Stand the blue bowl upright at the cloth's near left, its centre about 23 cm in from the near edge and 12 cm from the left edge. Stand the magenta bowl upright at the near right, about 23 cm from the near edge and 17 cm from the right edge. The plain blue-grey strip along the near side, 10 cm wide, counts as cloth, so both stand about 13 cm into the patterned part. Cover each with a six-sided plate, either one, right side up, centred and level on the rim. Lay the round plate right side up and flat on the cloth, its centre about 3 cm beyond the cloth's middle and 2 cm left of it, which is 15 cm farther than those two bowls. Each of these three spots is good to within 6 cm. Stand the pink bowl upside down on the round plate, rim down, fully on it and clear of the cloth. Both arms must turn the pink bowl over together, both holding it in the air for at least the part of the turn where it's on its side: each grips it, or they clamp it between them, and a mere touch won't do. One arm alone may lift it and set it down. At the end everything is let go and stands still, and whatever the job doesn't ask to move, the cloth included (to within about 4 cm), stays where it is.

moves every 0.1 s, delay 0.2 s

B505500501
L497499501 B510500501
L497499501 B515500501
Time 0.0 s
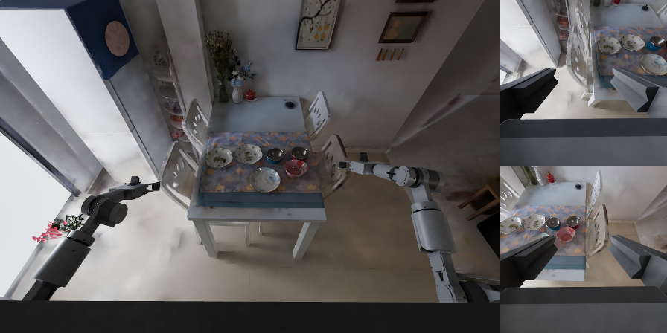C549 R610683417498567574600500502075e616639278 L385700400502569573600498499075e380641261 E500548

B518500500
B520499500
B520499500
B520499500
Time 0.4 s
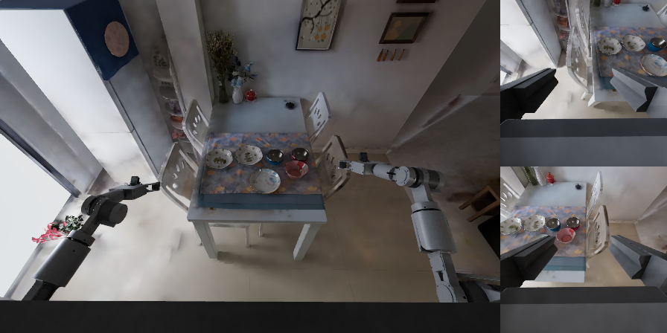C550 R610684414499567574600500501075e615639274 L385701399503569573600498498075e378641260 E500548

B520499500
B520499500
B520499500
B520498500
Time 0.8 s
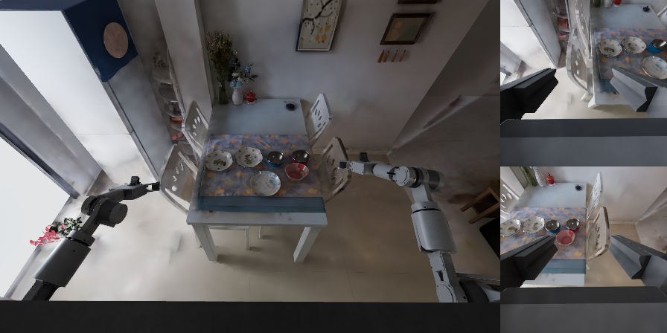C550 R609685412499567574600500501075e613641272 L383702398503569573600498498075e376643259 E500548

B520498500
B520498500
B520498500
B520499500
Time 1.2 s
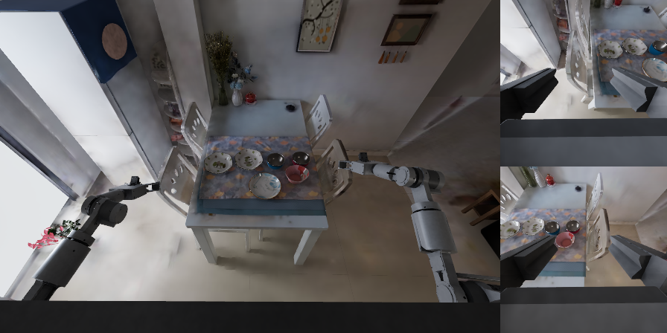C549 R606679414499567574600500501075e611635274 L381696398502569573600498498075e375637259 E500548

B520499500
B520499500
B520499499
B520498499
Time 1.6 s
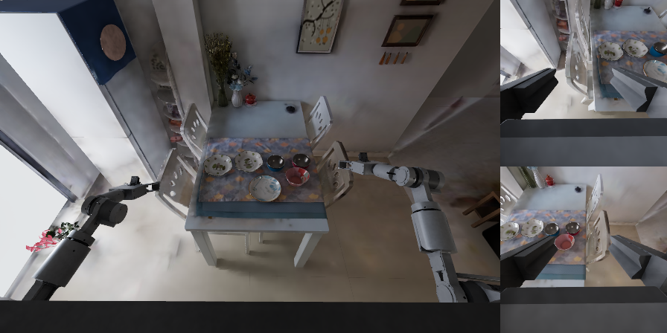C550 R610683410500567575600500500075e613639270 L384701398503569572600498497075e376641258 E500548

B520498500
B520498500
B520498500
B520499500
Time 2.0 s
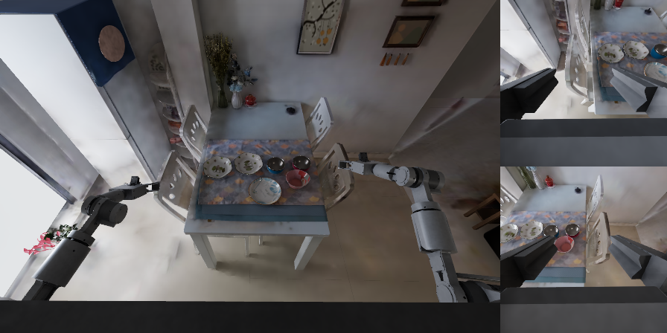C550 R614684412498567574600500502075e620640272 L388701395502569573600498499075e383642256 E500548

B520499500
B520499500
B520499500
B521498499
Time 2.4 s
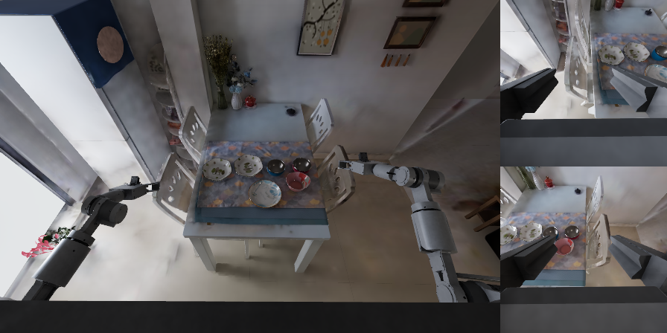C549 R609684408499567574600500501075e614640268 L383701393502569573600498498075e377642254 E500548

B521498500
B521498500
B520498500
B520499500
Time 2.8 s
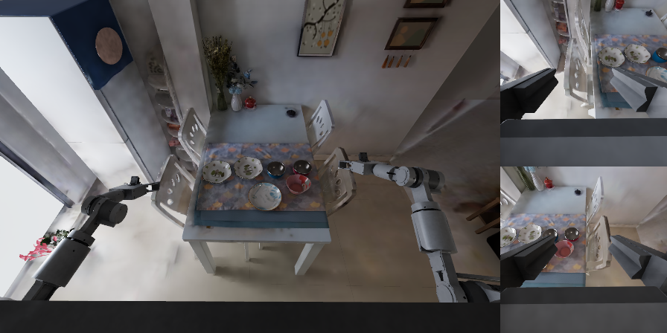C549 R610684413499567574600500501075e614640273 L384701399503569573600498498075e377642260 E500548

B520499499
B520499499
B520498500
B520498500
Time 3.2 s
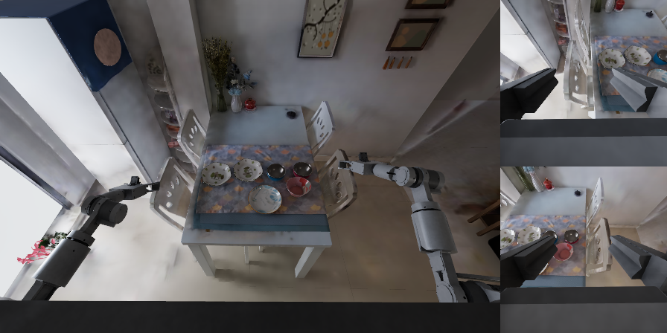C549 R614682419499567574600500501075e618638279 L388699405503569573600498498075e382640265 E500548

B520498500
B520499500
B520499500
B520499500
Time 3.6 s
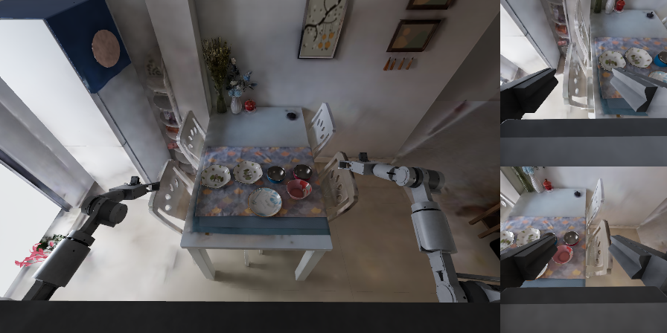C550 R611684411499567574600500501075e615640271 L385701398503569573600498498075e378642258 E500548

B520498500
B520498499
B520498500
B520498500
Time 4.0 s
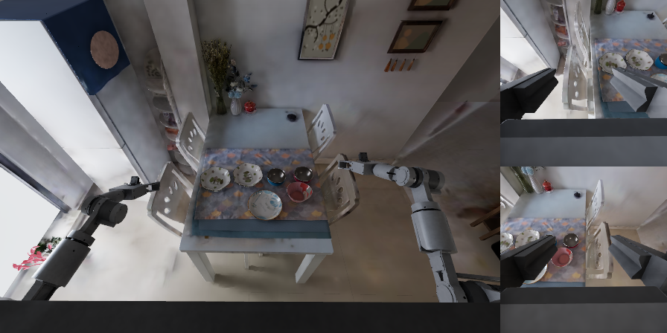C550 R610684414498567574600500503075e618640275 L385701395501569573600498500075e381642256 E500548

B520499500
B520499499
B520499499
B520499500
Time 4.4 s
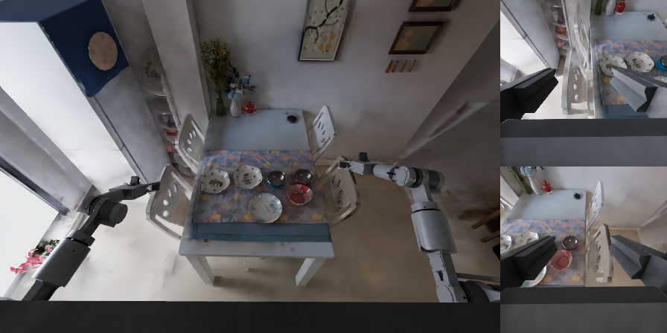C550 R611685412498567574600500502075e617641272 L386702395502569573600498499075e381643255 E500548

B520498500
B520498499
B520498500
B520498500
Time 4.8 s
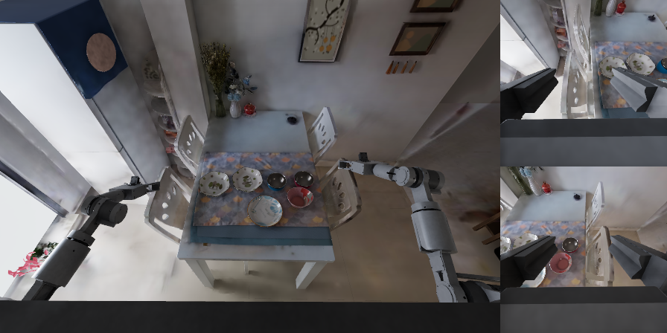C549 R610681414498567574600500502075e616637274 L384699397502569573600498499075e379639257 E500548

B520499500
B520499499
B520499499
B520498500
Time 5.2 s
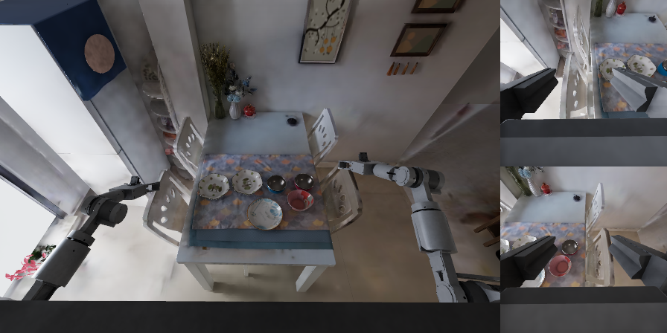C550 R610688409500567574600500500075e614644269 L384705396503569573600498498075e377646256 E500548

B520498500
B520498499
B520499500
B520499500
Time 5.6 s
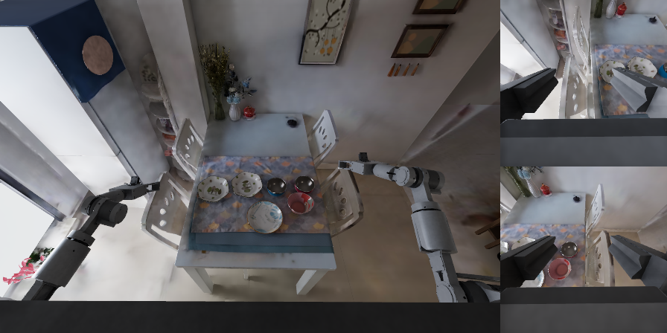C549 R609682415499567574600500501075e614638275 L383699400503569573600498498075e377640260 E500548

B521499500
B521498499
B521498499
B520498500
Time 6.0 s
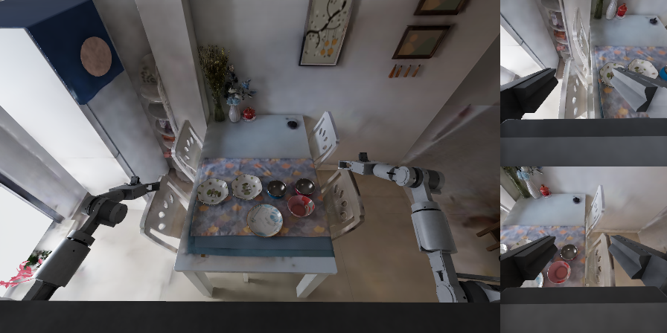C550 R608684412500567575600500500075e611640272 L382701400503569572600498497075e374642260 E500548

B520499500
B520499500
B520499499
B520498499
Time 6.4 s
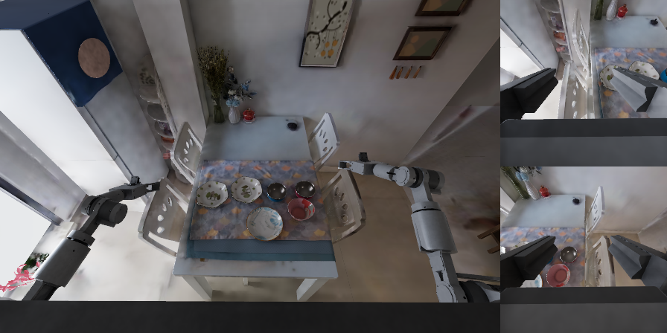C549 R610683415499567574600500502075e616638275 L384700399502569573600498499075e379640259 E500548

B520498500
B520498500
B520499499
B520499500
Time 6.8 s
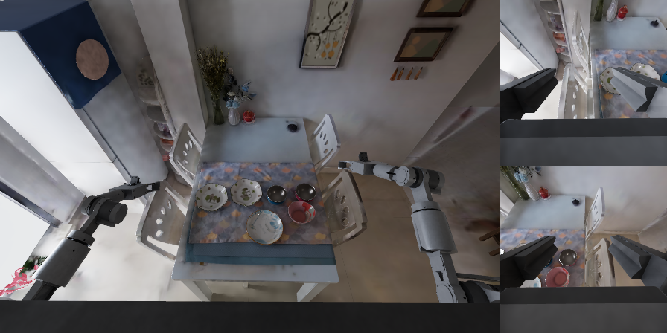C550 R614684411499567574600500501075e618640272 L388701397503569573600498498075e382642258 E500548

B520499500
B520498499
B520498499
B520498500
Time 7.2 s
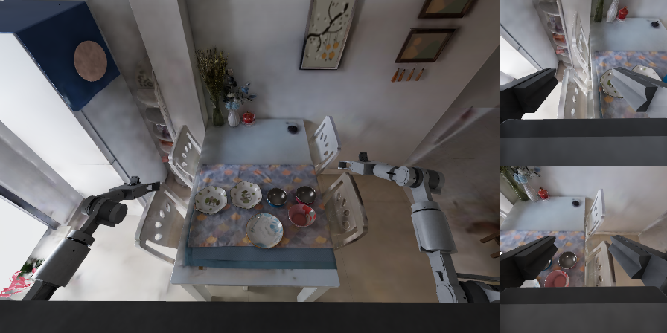C549 R606682413499567574600500502075e612637273 L381699398502569573600498499075e375639258 E500548

B520498500
B520499500
B520499500
B520499499
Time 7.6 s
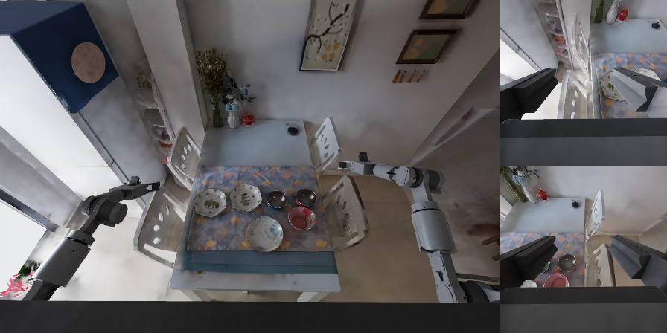C549 R612678414499567574600500502075e618634275 L387695398502569573600498499075e381636259 E500548

B520499499
B520498500
B520498500
B520498500
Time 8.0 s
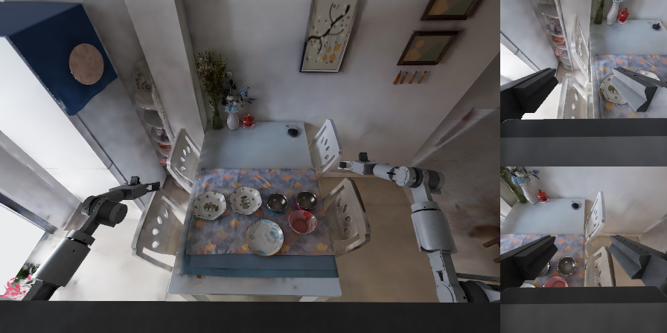C549 R613678418499567574600500502075e619634278 L387695401502569573600498499075e382636262 E500548

B520498500
B520499499
B520499499
B520499499
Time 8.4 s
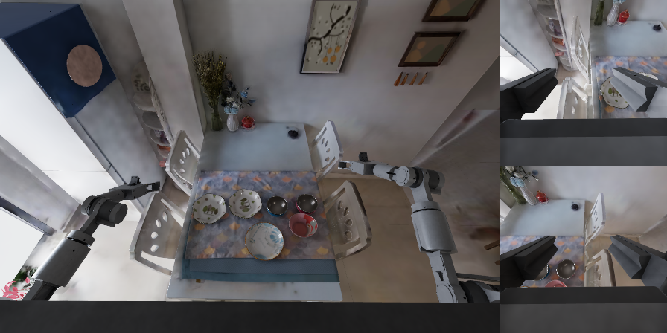C549 R608683415499567574600500502075e614638275 L383700398502569573600498499075e377640259 E500548

B520498500
B520498500
B520498499
B520498499
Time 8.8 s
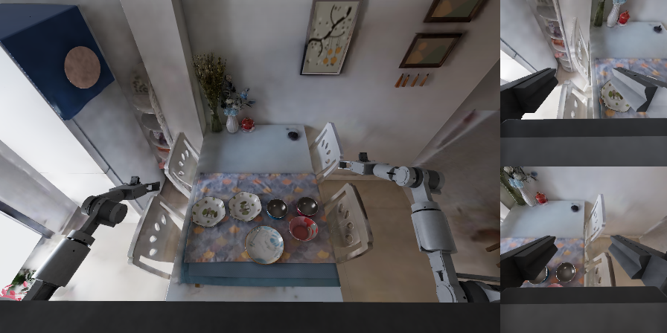C550 R610684412499567574600500501075e615640273 L384701397503569573600498498075e378642258 E500548

B520499500
B520499500
B520499500
B520499499
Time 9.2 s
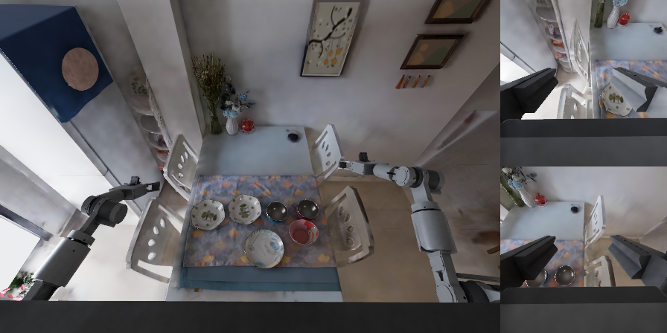C550 R604682414500567575600500500075e607638274 L379699402504569572600498497075e371640262 E500548

B520498499
B520498500
B520498500
B521498500
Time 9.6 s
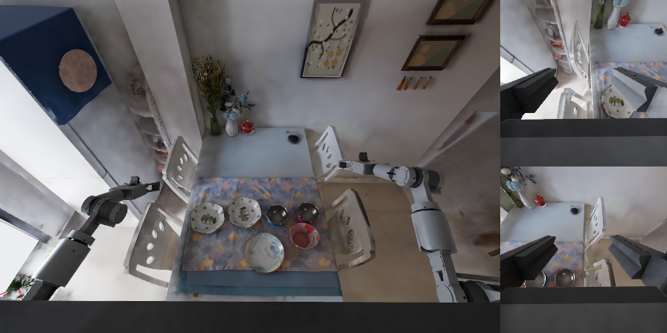C549 R610683412499567574600500502075e616638273 L385700396502569573600498499075e379640257 E500548

B521499500
B520499499
B520499499
B520498500
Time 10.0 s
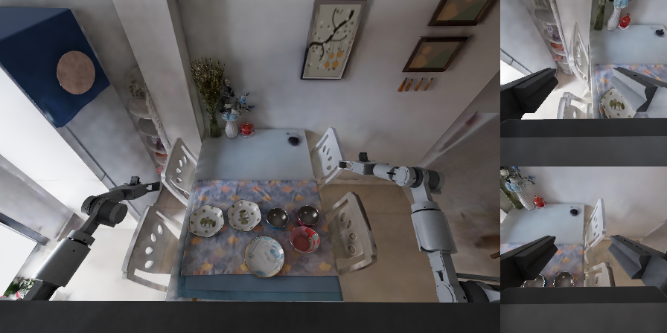C549 R610686415498567574600500502075e617641275 L385703397502569573600498500075e380643257 E500548

B520498500
B520498499
B520499499
B520499500
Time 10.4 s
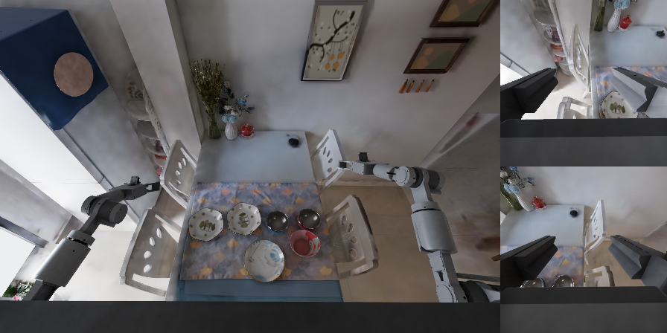C550 R609683413499567574600500501075e614638273 L384700399503569573600498498075e377640259 E500548

B520499500
B521499500
B521498500
B521498499
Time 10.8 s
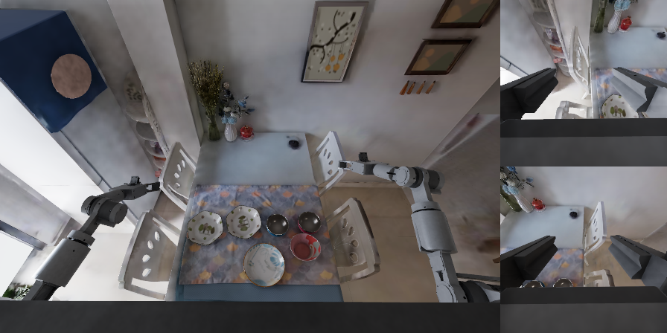C550 R609685414498567574600500502075e615640275 L383702396502569573600498500075e379642257 E500548

B521498499
B521499500
B521499499
B515499499
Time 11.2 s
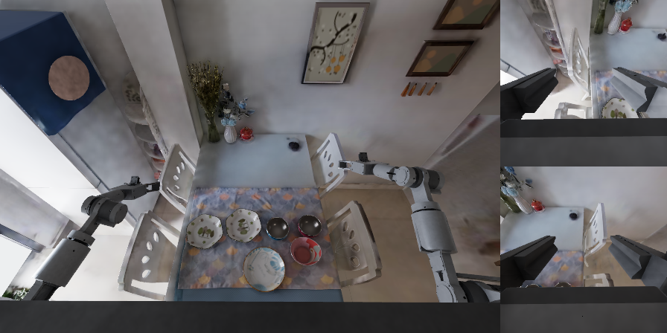C549 R610683419499567574600500501075e615639279 L385700403502569573600498499075e379641264 E500548

B510499500
B506499499
hold
hold
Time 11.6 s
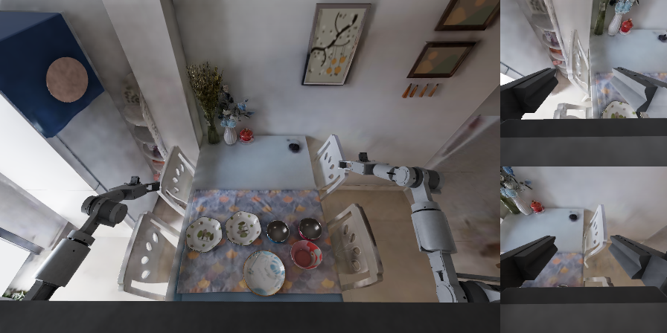C549 R611680417497567574600500503075e618635277 L385697397501569573600498500075e382637257 E500548

hold
hold
R494500497500497500461 L504500495500498497460
R488500493500494501461 L508499490499496495460
R473501486500487501472 L516497478498491489460
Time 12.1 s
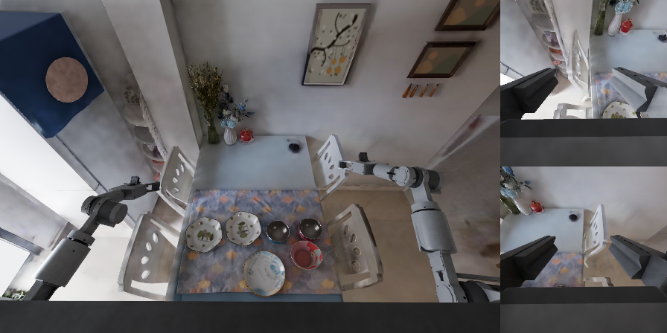C549 R610680416496567574600500505064e620635276 L385696397501568573600496502064e384638255 E500548

R460502479500480502492 L523495468497487483478
R450503474499475503506 L530496460496484479500e521499467
R445502471499473503500 L533495455496481477500e522496462
R443501470499472503500 L533495453495482477500
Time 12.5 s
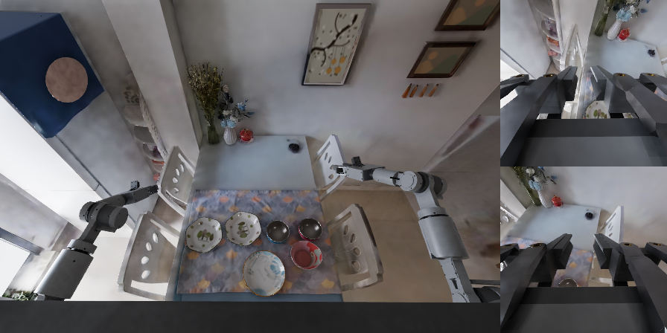C549 R593680407474566570594502533035e628635274 L395694385504570571594472522020e394638246 E500548

R443502470499472503500 L534495453495482477500
R444502470499473503500 L535494454496481476500
R443501471499473503500 L534495453496481476500e487486454
R453500477499477503500 L533495452496482478500e481484455
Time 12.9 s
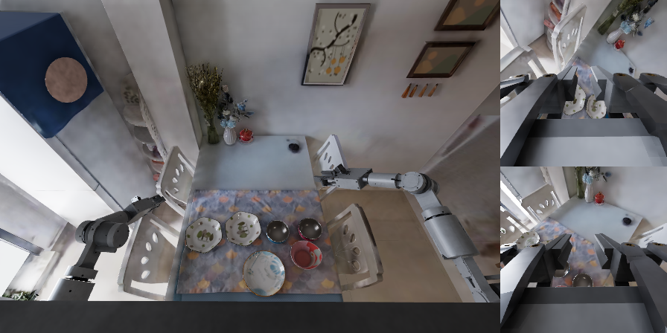C549 R568681394444566551571506570035e636633277 L411691365511572568567444549020e403634229 E500548

R463499482499482503500 L531495452496483478500
R477499489500489502500 L526496460496486481500
R489499495500495501500 L521497467497488485500e489484471
R496500498 L514498479498493491500e488490483
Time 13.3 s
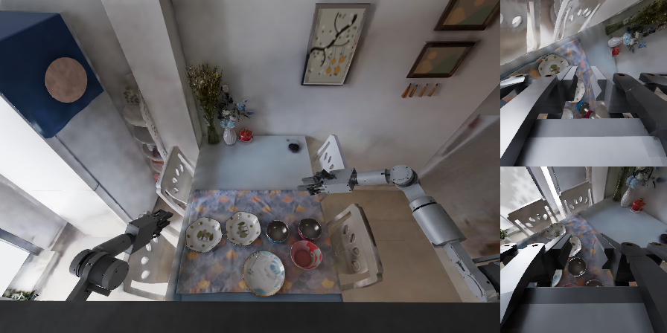C549 R552681386430564533549508587035e635632284 L424689346516572568529431566020e400627212 E500548

L506500488499497496500
L502500495
L501500498e494500501
Le492502503
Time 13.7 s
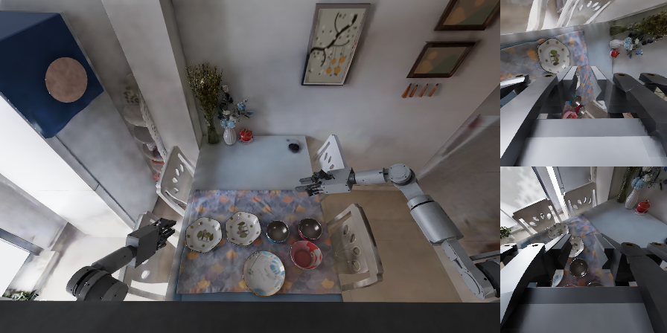C549 R551682385430564532548509588035e634631285 L428688340518571568517429568020e398623206 E500548

hold
hold
hold
R500507500e500507500 L500507500e499508501
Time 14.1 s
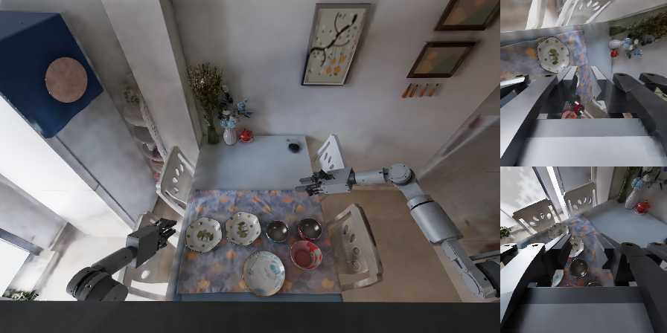C549 R551682385430564532548509588035e634633285 L429687340518570569517429568020e397624206 E500548

R500514500e500514500 L500514500e499515501
R500517500e500517500 L500518500e500518501
R500517500e500517499 L500518500e500518501
R500518500e500517499 L500517500e500518501
R500518500e500517499 L500517500e500518501
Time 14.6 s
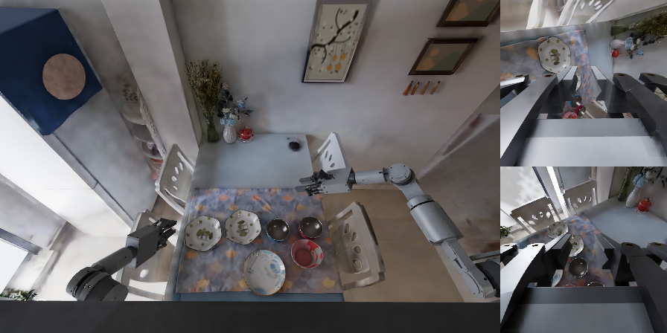C549 R552686385430564533549509587035e633636284 L429692343520570568518429568020e394628209 E500548

R500517500e500517499 L500518500e500518501
R500517500e500517499 L500518500e500518501
R500518500e500517499 L500517500e500518501
R500518500e500517499 L500517500e500518501
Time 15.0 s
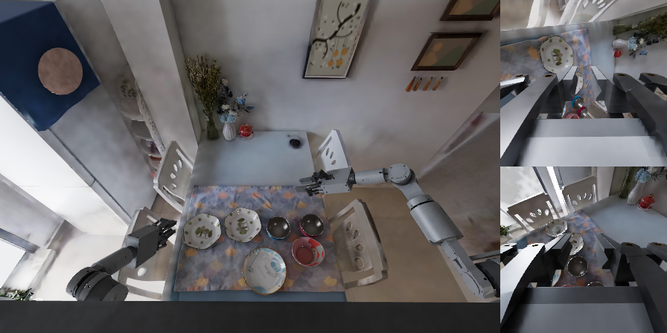C549 R552684383431564534550509586035e632634281 L428690342520570568519429568020e393626208 E500548

R500517500e500517499 L500517500e500518501
R500517500e500517499 L500518500e500518501
R500518500e500517499 L500518500e500518501
R500518500e500517499 L500517500e500518501
